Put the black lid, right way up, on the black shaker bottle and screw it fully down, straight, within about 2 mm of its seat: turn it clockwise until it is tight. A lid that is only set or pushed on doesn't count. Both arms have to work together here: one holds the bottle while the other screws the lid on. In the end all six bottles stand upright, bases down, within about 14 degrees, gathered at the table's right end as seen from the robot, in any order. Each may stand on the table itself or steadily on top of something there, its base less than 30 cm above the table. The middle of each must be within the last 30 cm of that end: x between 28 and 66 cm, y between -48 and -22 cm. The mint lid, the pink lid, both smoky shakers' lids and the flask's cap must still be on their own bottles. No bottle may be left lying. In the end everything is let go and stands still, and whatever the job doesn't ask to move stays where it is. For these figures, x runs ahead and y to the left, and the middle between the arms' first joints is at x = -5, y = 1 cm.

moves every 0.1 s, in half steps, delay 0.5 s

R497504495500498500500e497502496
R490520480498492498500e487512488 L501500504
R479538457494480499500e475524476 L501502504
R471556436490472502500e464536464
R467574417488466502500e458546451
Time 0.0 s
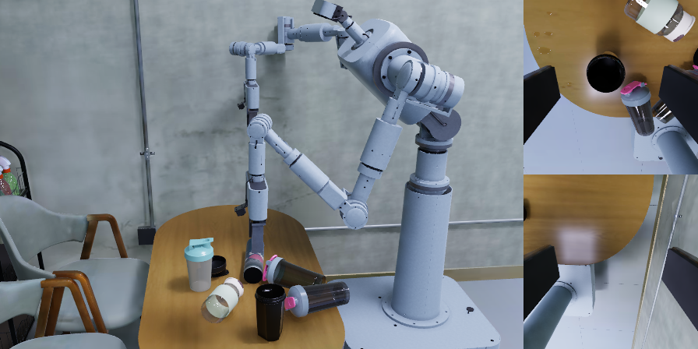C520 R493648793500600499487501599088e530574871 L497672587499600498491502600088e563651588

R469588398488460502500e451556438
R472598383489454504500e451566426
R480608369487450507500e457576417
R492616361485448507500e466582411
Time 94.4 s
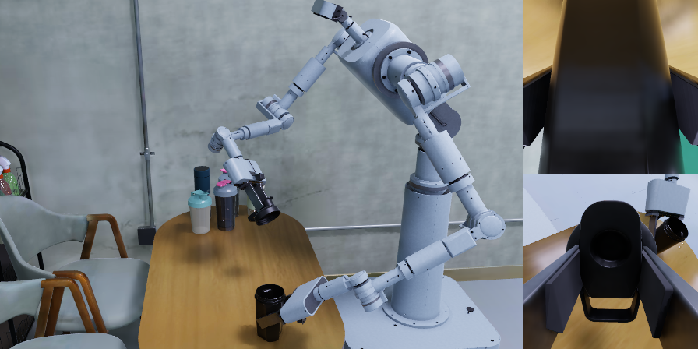C520 R504680666546561436444464426041e525636783 L504728585427559536456500410080e642646560

L502432583
L500430584
L497458544
L498488509
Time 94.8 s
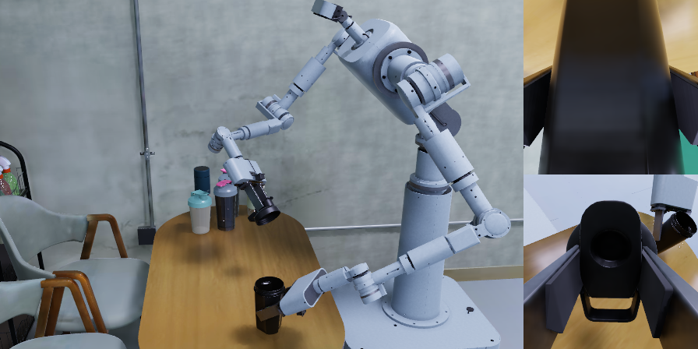C520 R504680666546561436444464426041e525636783 L503718587427559535457501410080e643642555

hold
hold
hold
R498494519504490511490e485488509
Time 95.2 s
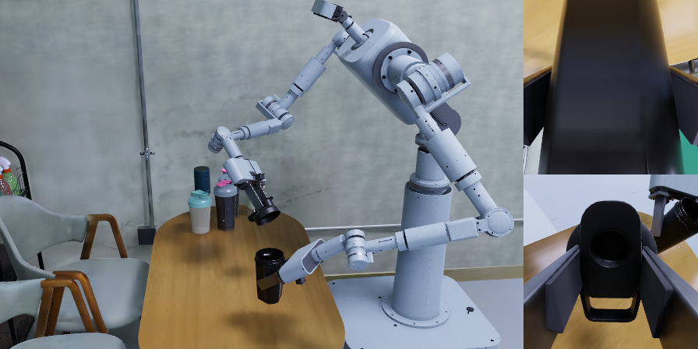C520 R504680666546561436444464426041e525636783 L504706603428559536455501411080e644641553

R486482570515462544490e450454535
R464470636529432576490e417410562
R436460690543418591490e402374581
R418450712552420587490e413360587
R417446694551434569490e437372574
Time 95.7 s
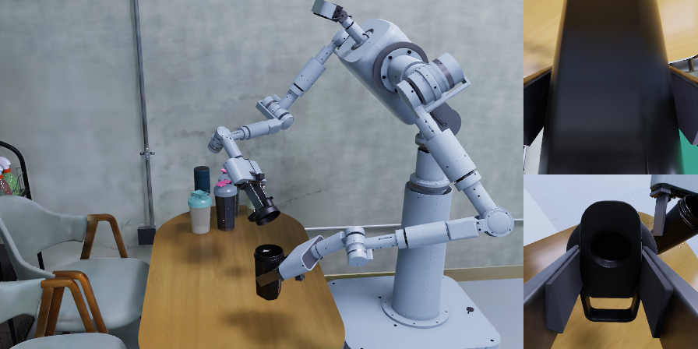C520 R504680667546563437445464425041e523634785 L504705603428559536456501410080e644641555

R440454626533460542490e465412550
R477478549513486516490e488464521
R494496509
hold
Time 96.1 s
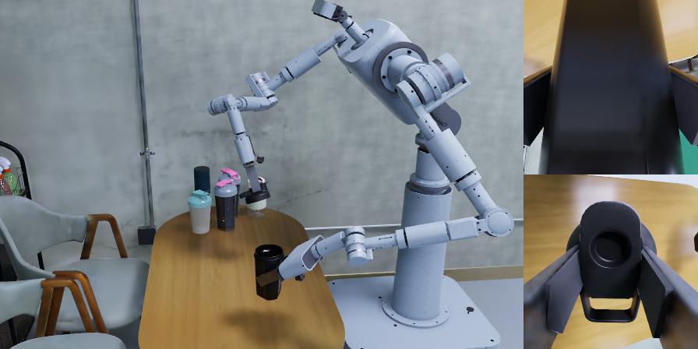C520 R494672704518597483520480404041e507614798 L504705603428559536456501410080e644641555

hold
hold
L498510519502502498490e493512514
L492536571503512495490e470536533
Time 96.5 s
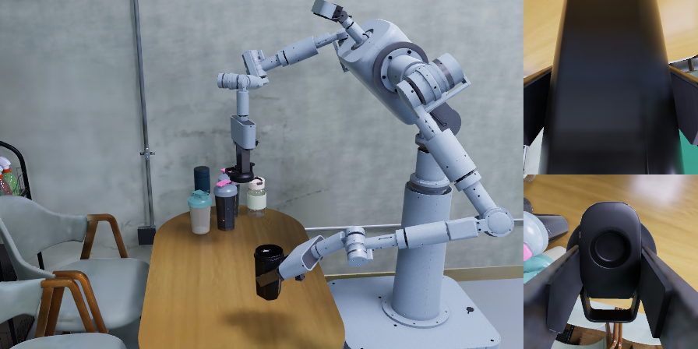C520 R486666721501600500538500407041e501600806 L504705603428559536456501410080e644642555

L482558642507524493490e435560554
L477562711509536492490e403574575
L476542768507550496490e375574590
L484512797506560501490e355564601
L492482787504564507490e349544600
L502464753500560512490e357524592
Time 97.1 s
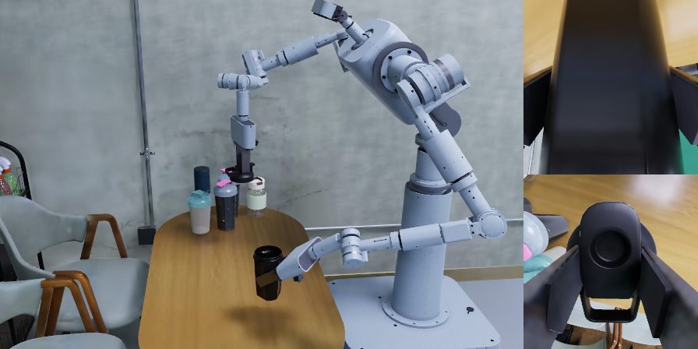C520 R486666721501600500538500407041e501600806 L504712614432561542450503414080e639646560

L508462694496550513490e384508574
L508472613496530509490e432500546
L502486540499510504490e475500517
L499496506
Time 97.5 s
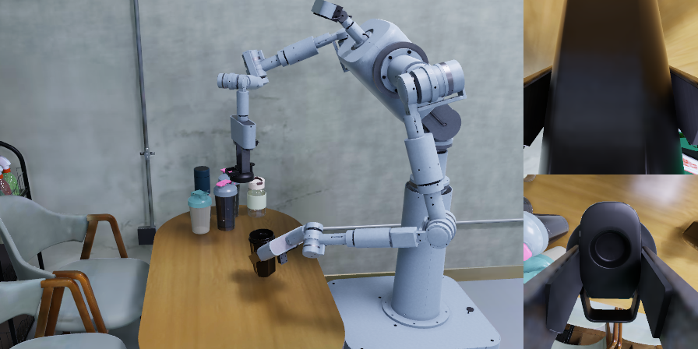C520 R486666721501600500538500407041e501600806 L501720670456560566420508440080e614660578

hold
hold
hold
R540538463e508526470
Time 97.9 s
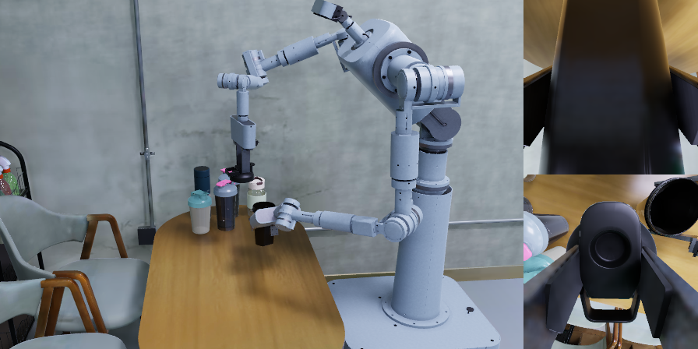C520 R486666721501600500538500407041e501600805 L503714706473559576406500467080e593663592

R620600398e527572411
R645604387e537578401
R582548441e522540449
R518508488
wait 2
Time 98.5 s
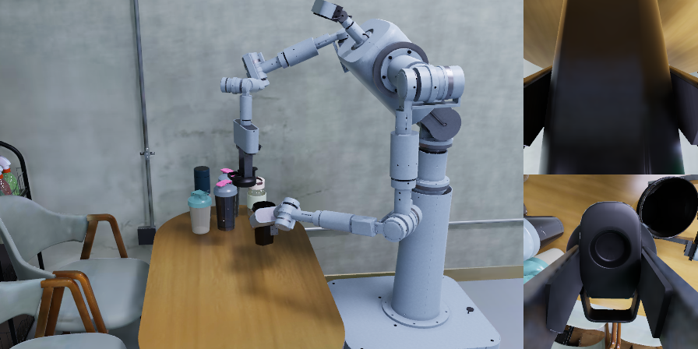C520 R492673714500600500537501407041e502603802 L503714706474559576406500467080e593663592

hold
R500504500
R500510500
R500514500
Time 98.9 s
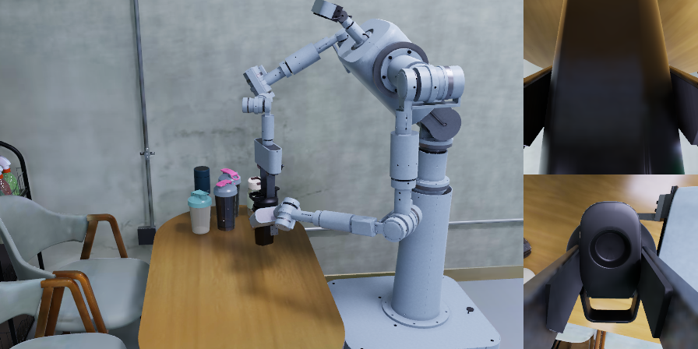C520 R507682703501600500539500408041e506612790 L503714706474559576406500467080e593663592

R500514500
R500512500
R500508500
R500508500
R500510500
R502510500
